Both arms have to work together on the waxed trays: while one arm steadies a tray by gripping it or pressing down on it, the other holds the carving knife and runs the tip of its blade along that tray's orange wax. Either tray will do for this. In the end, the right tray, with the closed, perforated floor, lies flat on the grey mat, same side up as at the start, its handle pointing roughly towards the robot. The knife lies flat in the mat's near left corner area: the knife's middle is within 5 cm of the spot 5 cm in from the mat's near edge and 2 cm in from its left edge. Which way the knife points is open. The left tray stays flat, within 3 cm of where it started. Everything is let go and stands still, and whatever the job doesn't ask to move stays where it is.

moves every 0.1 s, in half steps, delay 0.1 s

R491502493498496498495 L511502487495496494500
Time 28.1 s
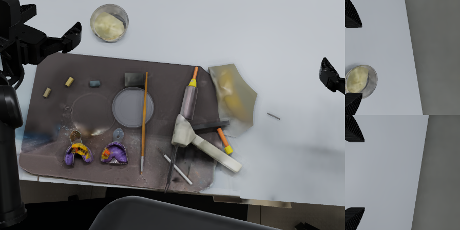C579 R599694325488560579599500515106e579652195 L436694348532557575592499462105e430655218

R483502486494490497495 L522504474489494491500
R465506469489480491484 L545510444478486482488e516502476
R452506458485470487486 L565514420469478473488e533502471
R437512446483462488475e566466474 L583516400463474469480
R434510444483460488481e568462477 L587514395461472468484
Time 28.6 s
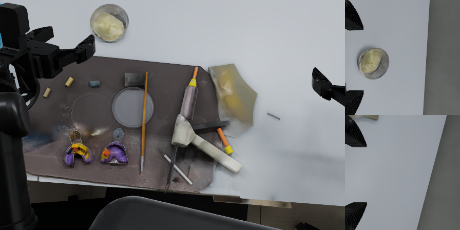C579 R591695318479568571595496532090e586648192 L446697335532566568595478477096e434655214

R432514438483458490474 L589512395461468468480
R432510440485456491482 L581520384455464472486
R434512438487454493474 L595524362447458469481e481482423
R434512440489454495481 L609528337438452464486e483472401
R434514440490454497474 L621532314428446463481e489464387
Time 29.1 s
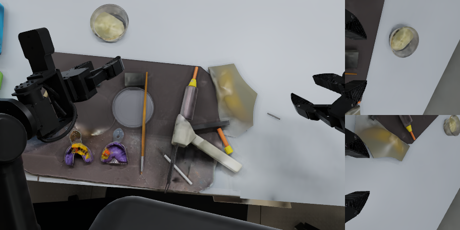C579 R573698303461578549575496566055e601639189 L464699318533574559590457504069e439654206

R432512440492454501481 L628538299422444461487e497456380
R434510440494454503474 L624544301423452471486e504458393
R436514438494456505481 L614542325436468484491e509464421
R442514443497458506478 L593526381461488496493
R447512449499462506485 L574518411472496505500
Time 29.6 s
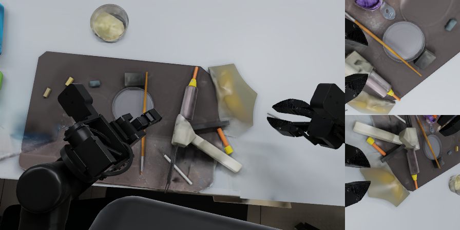C579 R556700288444579525542501591020e609632190 L488706282530590530571457556049e440647187

R464508463498474504489 L571518417473498507500e508498495
R476506476498482504495 L572520417473500507500e502502504
R489504491500492502500 L565518424474500506500
R498502496 L562514432476498506500
L546510451484498503500e501508514
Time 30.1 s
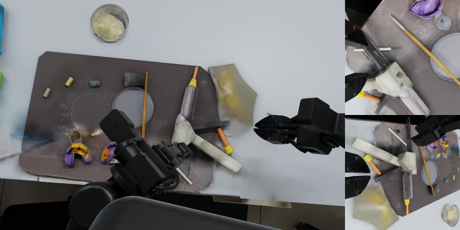C579 R549702281437577514525503597004e611631192 L503711262523597508571478567046e443646185

L531506469490502503500e490510517
L511504485
L508500497
hold
hold
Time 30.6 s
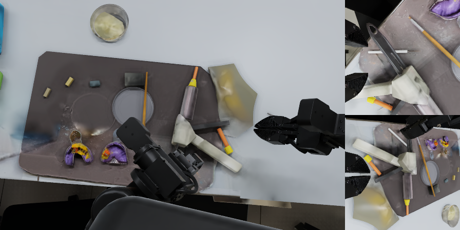C579 R549702281437577514525503597003e611631192 L509713256521598501571484568046e443648187

hold
L500508498500500502492
L502514496501498506492
L503528490501498512482
L508540483501498514485e486510521
L508548483502500516482e481516532
L503548490504502518488
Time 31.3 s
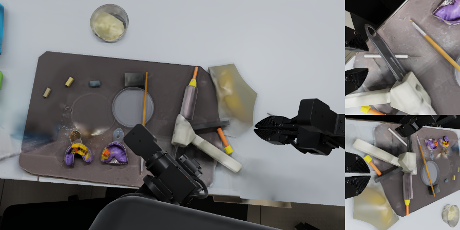C579 R549702281437577514525503597003e611631192 L509719254512599503571490570028e444649189

L505542493501502512492
L504538496499500508500e499512530
L500530502501500506500e487514537
L500522502501502506500
L502512500
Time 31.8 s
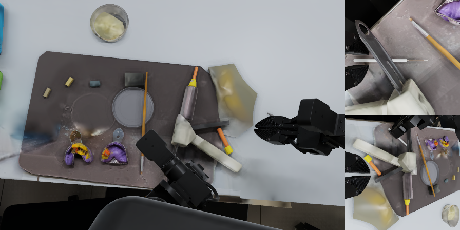C579 R549702281437577514525503597003e611631192 L509729253502600503572496569018e443651196

L502506500e484508524
L500502502502500500482e482506522
L498502504502502500482
L502500500500500500489
L500500500500500500495
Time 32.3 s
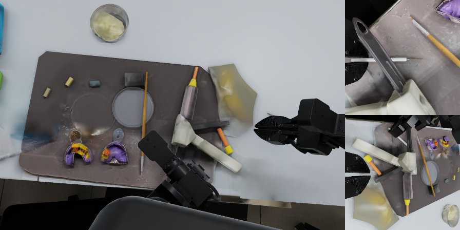C579 R549702281437577514525503597003e611631192 L509731253502600504572496569006e441653199

L500500500500500500495
L500500500500500500495
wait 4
L504498496
L507498491500502498495
L516496480498506496495e485502511
L521492470495510494495e481504516
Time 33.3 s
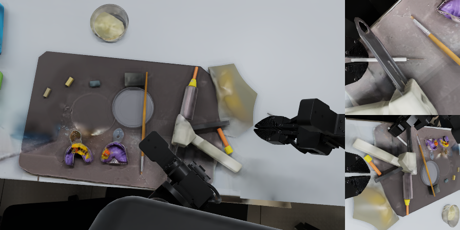C579 R549702281437577514525503597003e611631192 L510730252502600503573496569006e441653199

L523488470495520492495
L527486465495528490495
L525482469493532489495
L525478471491534485495e468506541
L519470486497526486495e464504542
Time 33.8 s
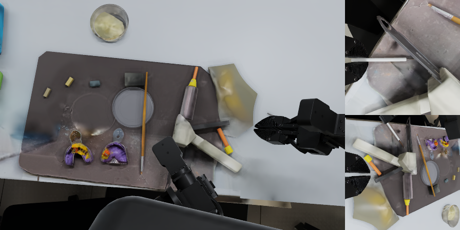C579 R549702281437577514525503597003e611631192 L517727242511599495585493552006e435653203

L512464495501520488495
L510446495505512485495
L502436500511504487495
R486502499 L486438499511504487495
R472502497 L472444499509504489495
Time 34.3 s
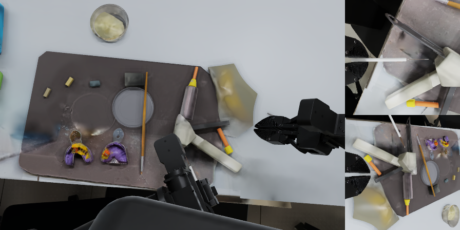C579 R549702281438577514525502597003e611631192 L518715241522597497590481540006e425652208

R433502492500496502500 L439464510507508491495
R409504489500494502500 L419480514505512493495
R384502485500492502500 L392494522502522500495
R376504484502492502500 L387496521498530500495
R370502482502490502500 L377498534496538502495
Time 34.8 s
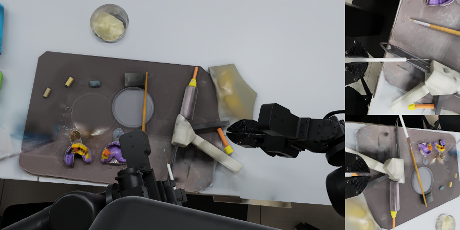C579 R530704279438577513522502597003e605638195 L500708242528596495593474526006e404643213

R372504482500490502500 L374496532490544503495
R374504484500492504500 L373498540490546505495
R376508482500494502500 L375500540490548505495
R381520477500494502500 L385502537491552507495
R383524475500492502500 L393502536491554511495
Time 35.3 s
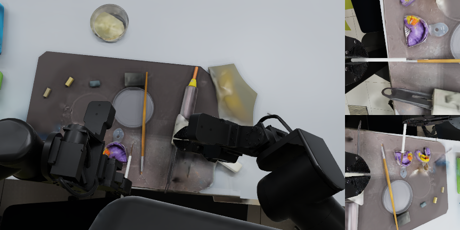C579 R500706275437577511517500599003e590648202 L469708247520594473596476487006e386626234

R393534474 L406504531487556515495
R391534474 L414506530488558517495e535500589
R401540475500496500500 L428506525485554513495e537494591
R410542478 L426504525483552514495
R434542486 L450504519487536509495
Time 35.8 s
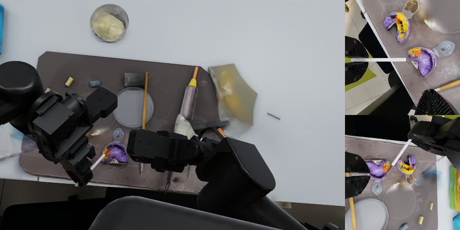C579 R474715270437577509514500599003e573654206 L445708253490590458581482443006e391624253

R451542491 L469504513492522505495
R472536497e486502519 L484502505496510502495e509480533
R482528496e496500522 L496500502e502478526
R494518501 L497498506
R498512498
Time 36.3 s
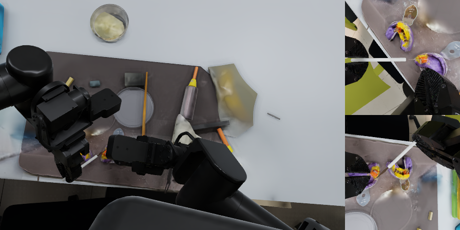C579 R465723269437577509514500599003e567655209 L440709255482587455573481434006e396622262

R496504498
R496502498 Le501490510
R496500498 Le501490510
L498498504
hold
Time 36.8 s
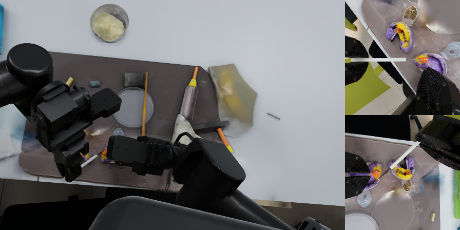C579 R465724269437577509513500599003e567655210 L440709255481588456572482433006e396621263

hold
hold
hold
hold
hold
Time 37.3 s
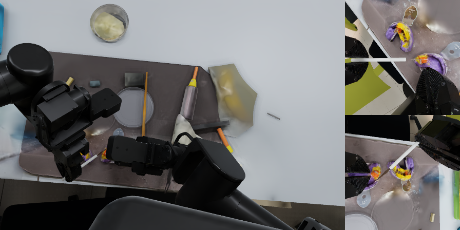C579 R465724268437577509513500599003e566655210 L440709255481588455572482434006e396620263

hold
R500504500
R500512500
R502510500
R504508502e507500507
R504508502e507500507
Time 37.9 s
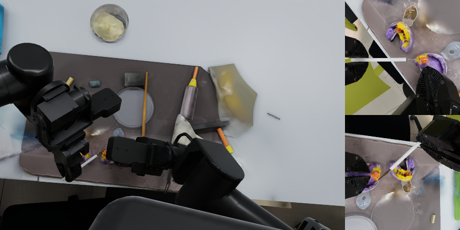C579 R464726268436577508513500599003e566655210 L440709255481588455572482434006e396620263

R506508501
R508510499
R508510499
R508508499
R508508499
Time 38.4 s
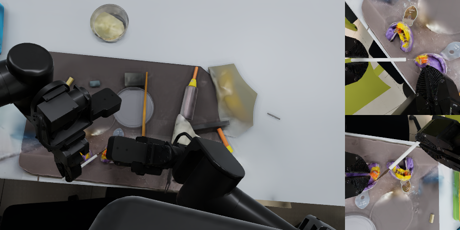C579 R464726269436576508513500599003e567655211 L440709255481588455572482434006e396620263

R508508499
R508506499
R508506499
R508506499
R508508499
R506508499 L500510496
R506508499 L497518492
R508508499 L499516490
R508508499 L501512492e503490514
R506508499 L495508492e498480516
R506508499 L485502495
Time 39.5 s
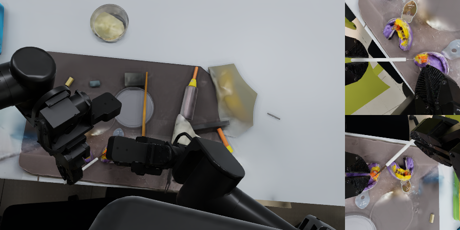C579 R464726269436576509513500599003e567655211 L439712253482587455573481434006e396621263

R506508499 L485502491
R506506499 L487502489
R506506499 L485506485
R506506499 L484510483e492488501
R506506499 L495504492e499486512
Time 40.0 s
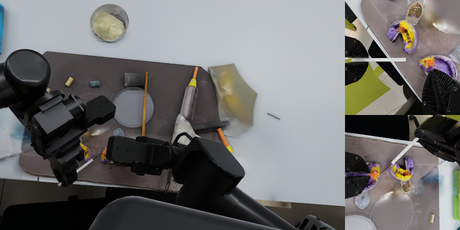C579 R464726269436576509513500599003e567655211 L436713251482588456573482434006e394618263

R506506499 L505496506
R506504499 L513498509
R506504499 L513500507
R506504499 L513502507
R506506499 L515504509
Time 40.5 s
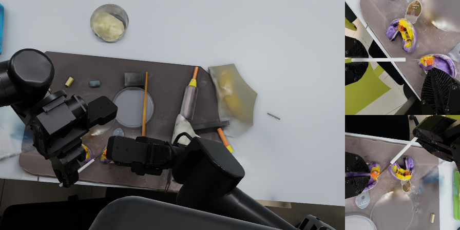C579 R464726269436576509513500599003e567655211 L437713252481588455572482434006e394617265

R506506499 L504502502e505490516
R506506499 L493500495e497484508
R504506500 L483500494
R504506500 L485502491
R506506499 L487506487
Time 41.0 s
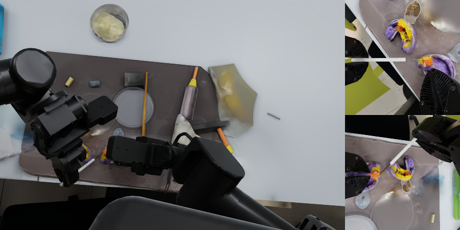C579 R464726269436576509513500599003e567655211 L437713252481588456573482434006e395615267

R506506499 L489508485
R504506500 L497502492e501492508
R504506500 L508496501e508490517
R504504500 L511496505
R504504500 L510498503
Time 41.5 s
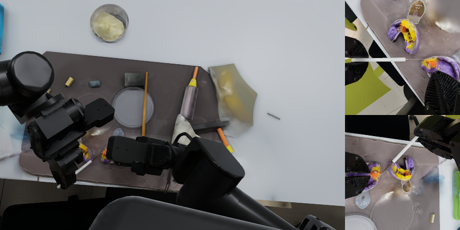C579 R464726269436576509513500599003e567655211 L436714251481588456573482434006e394614267

R504504500 L512500503
R504504500 L515502505
R504504500 L515504507
R504502500 L509502505
R504502500 Le507494509
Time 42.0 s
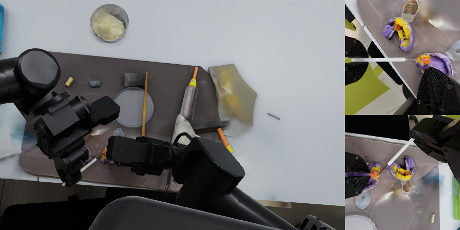C579 R464726269436576509513500599003e567655211 L439714252481588455572482434006e396614269

R504502500 Le505494508
R504504500
R504504500
R504504500
R504504500
R504504500
R504504500
R506496499 L498494498502500500495
R508490499 L494488499504500500495
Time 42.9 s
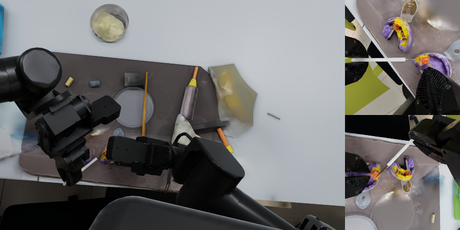C579 R464726268436577508513500599003e567655211 L439714252481588456572482433006e395613269

R512470501 L476484506512498497495
R512452503 L461482512518498494495
R527438510e539492506 L437494518523496492495
R542434514500504504500e549490503 L426506521527494489495
R569438524502508504506 L412518524527492491495
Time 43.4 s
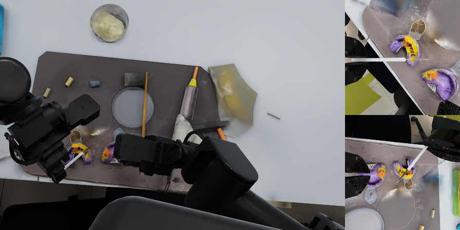C579 R471718269438578508514501599003e573654210 L429712256486594469573488432006e385606260

R581438527503510506506 L412526522525492492495
R593444529500512504508 L415534518519492492495
R591444530500512504505 L419540516516492495495
R593444529502512504507 L434544508512494497495
R593444529502512502505 L446546501508494499495
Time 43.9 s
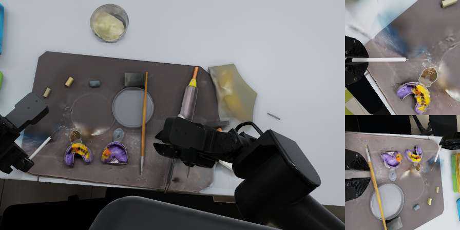C579 R494705275438577514524501597011e589649206 L408721263495599489576496435006e374595244

R595448531502514502511 L470540497
R596450533502516504509 L480532496
R600460533502520504522 L496522496
R602468535502524504518 L496516496
R597478531502526504528 L498510496
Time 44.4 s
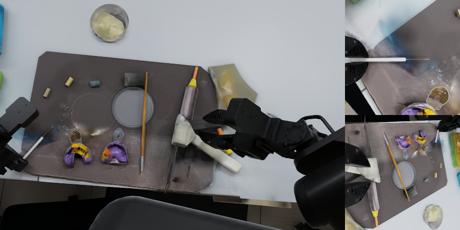C579 R520695282440576524538502592029e600642197 L403729263496600491577498437006e374596243

R591482532504528504521 L498506498
R562486520502520504519 L498504498500500500515
R537488513502512504511 L498502498500500500515
R511490507502504504506 L498502496500500500512
R498494504 L498502496500500500505
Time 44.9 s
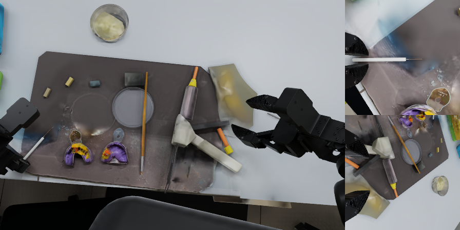C579 R538693288444575535554501584058e602638188 L403730264496600492577498437017e374597243

R492492503 L498500498
R490492501
R490492503
R492492503
R494494501
R496496500
hold
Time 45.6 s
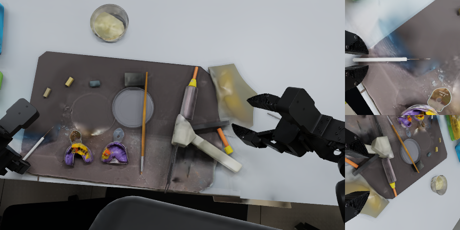C579 R538692288443574535554501584059e602638188 L402730263496600491577498437019e374596243

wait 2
L500490500
L500478500
L515458505502506498500
L527444510502510498500
L561446512506526495509
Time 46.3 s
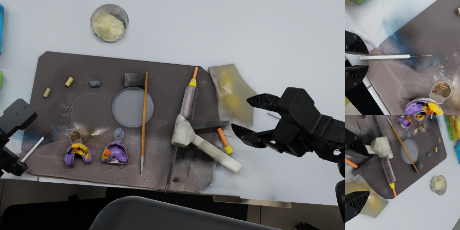C579 R538692288443574535554501584059e602638188 L403724262496599491576497435019e373594242

L590454516509540493509
L616466513511548493516
L626472514513554493512
L630480512511556493518
L626486510512554495513
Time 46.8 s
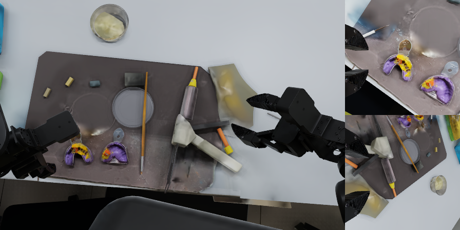C579 R538692288443574535554501584059e602638188 L427715265497600501545502411036e377598248

L623496508512552497519
L617502507510552499514e570580562
L607502506510548499518e574572557
L601502505510542499513
L571502503506530499512
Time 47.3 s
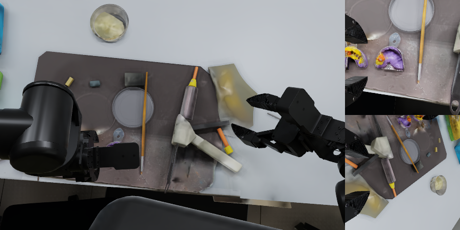C579 R538692288443574535554501584059e602638188 L455715267500599511501511401061e391615263

L547502506504520500507
L518500504502510502500
L508500501e511494515
Le503490510
L502500504
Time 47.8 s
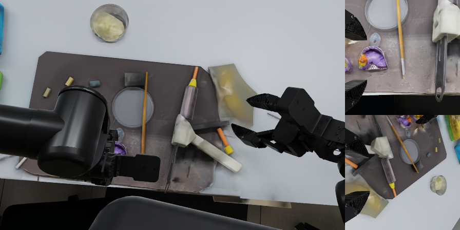C579 R538692288443574535554501584059e602638188 L463715267501599513489513401070e400619269

hold
hold
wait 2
L500506502
L500514502502498498500
L503532506
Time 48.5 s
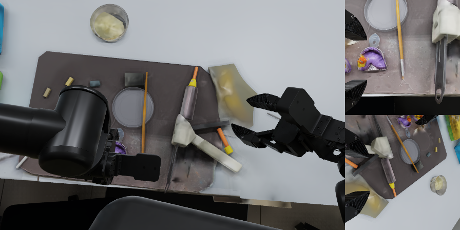C579 R538692288443574535554501584059e602638188 L463716268502599514489514402070e401619270

L501546506500496500500e516498517
L500550504e520498518
L495546511
L496536504500498502500
L498526502
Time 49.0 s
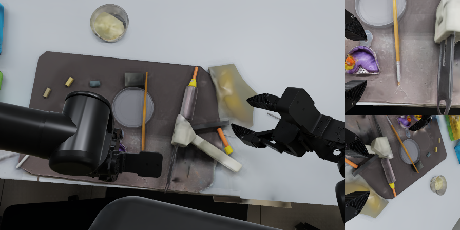C579 R538692288443574535554501584059e602638188 L464726270502599514492514401070e403619272

L500516500
L498508498
L500504498500500500470e505492510
L500502498500500500470e505492510
L498500504500502500477
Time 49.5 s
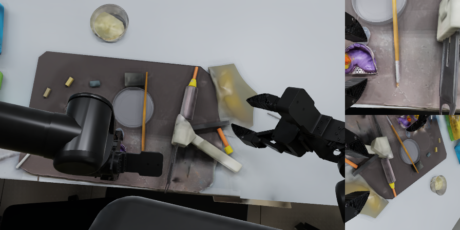C579 R538692288443574535554501584059e602638188 L464729270502599514492514401060e405620273

L498500500500500500486
L500500500500500500486
L500500500500500500486
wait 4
L500496500
L500490498
L500476496500512500490
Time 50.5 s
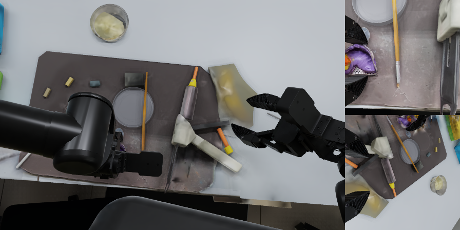C579 R538692288443574535554501584059e602638188 L464729270502599514492514401056e405619274

L502468498500522500490
L500470500500546500490
L498476502500564500490
L494482501500576500490
L490492499500582502490
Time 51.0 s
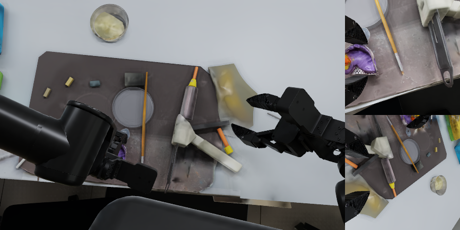C579 R538692288443574535554501584059e602638188 L465723270509599512456515411056e408607282

L482496500500584504490
L482498502502584504490
L480500504502584504490
L480502504503584506490
L481500508503584506490e570454516
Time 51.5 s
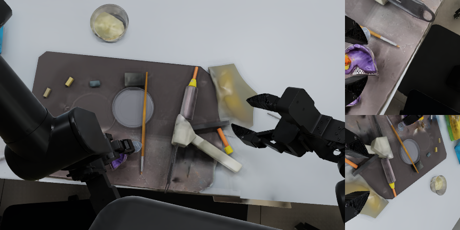C579 R538692288443574535554501584059e602638188 L465722268516599503407516467056e428587296

L485500507502584504490e553464507
L485502507502580502490
L489500507500582502490
L491500509500582504490e556478499
L491500511502582502490e522486498
